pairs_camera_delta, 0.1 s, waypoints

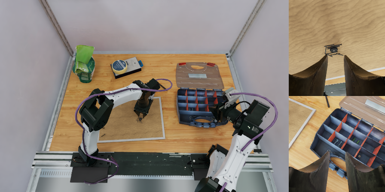R 323 53 819, -45 -49 75, 87 -45 23, 29. L -15 109 1000, 5 45 89, 92 32 -21, 26. Camera 969, -2 -49 -87

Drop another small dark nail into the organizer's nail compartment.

R: position x=+0 y=+0 z=+0 rotation rx=+0.4 ry=-0.4 rz=+0.0 grip=+1 | L: position x=-7 y=+11 z=+7 rotation rx=-1.7 ry=-1.8 rz=+1.1
